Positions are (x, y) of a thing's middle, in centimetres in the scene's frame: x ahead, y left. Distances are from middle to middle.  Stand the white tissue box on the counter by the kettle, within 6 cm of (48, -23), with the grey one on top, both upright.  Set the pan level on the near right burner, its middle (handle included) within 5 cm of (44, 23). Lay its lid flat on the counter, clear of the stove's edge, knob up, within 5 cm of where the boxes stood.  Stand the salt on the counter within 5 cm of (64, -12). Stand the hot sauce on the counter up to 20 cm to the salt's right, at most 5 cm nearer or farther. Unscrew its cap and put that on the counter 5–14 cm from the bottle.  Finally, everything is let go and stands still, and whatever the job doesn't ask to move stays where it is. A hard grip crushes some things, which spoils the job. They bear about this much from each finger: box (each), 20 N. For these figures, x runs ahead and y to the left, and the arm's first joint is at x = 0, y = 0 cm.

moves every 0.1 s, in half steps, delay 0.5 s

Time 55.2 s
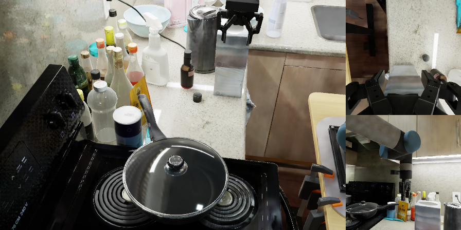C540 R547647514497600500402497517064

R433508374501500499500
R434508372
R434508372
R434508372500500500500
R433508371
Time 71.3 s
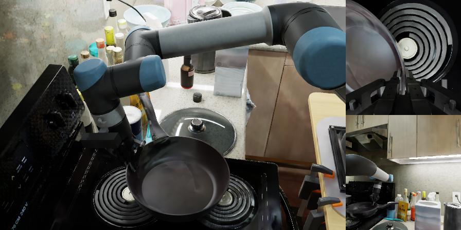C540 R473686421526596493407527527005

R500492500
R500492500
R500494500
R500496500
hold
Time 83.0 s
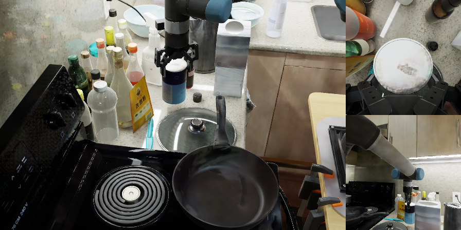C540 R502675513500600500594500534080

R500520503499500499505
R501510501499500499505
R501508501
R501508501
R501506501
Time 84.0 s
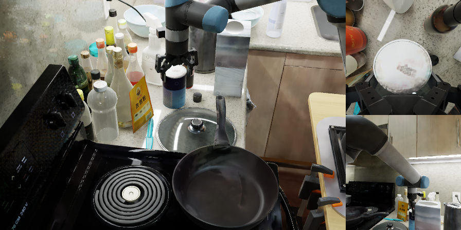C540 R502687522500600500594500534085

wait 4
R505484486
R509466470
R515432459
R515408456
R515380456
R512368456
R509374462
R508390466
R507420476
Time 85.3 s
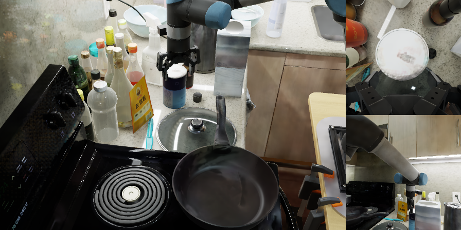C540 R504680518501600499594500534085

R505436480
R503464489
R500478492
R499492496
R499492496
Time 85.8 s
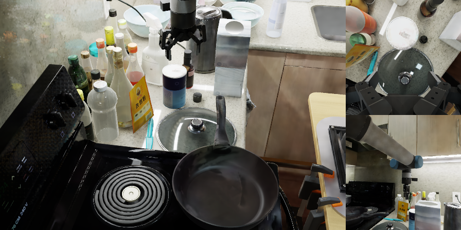C540 R507656510501600499594499534085

R499494499
R499496499
hold
hold
hold
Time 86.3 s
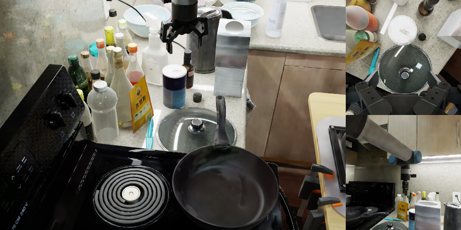C540 R507650508501600499594500534085

hold
hold
hold
hold
hold
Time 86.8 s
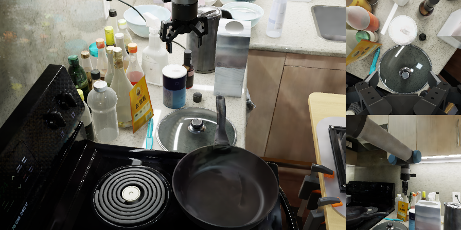C540 R507650508500600500594500534085

hold
hold
hold
hold
hold
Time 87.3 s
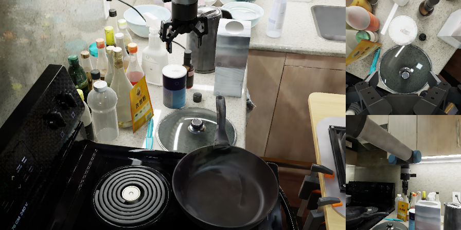C540 R507650508500600500594500534085

hold
hold
hold
hold
hold
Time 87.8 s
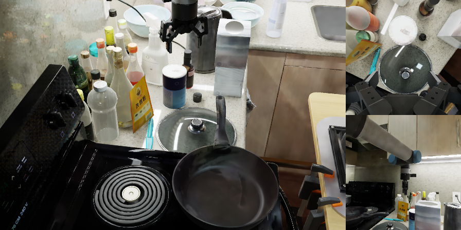C540 R507650508500600500594500534085

done
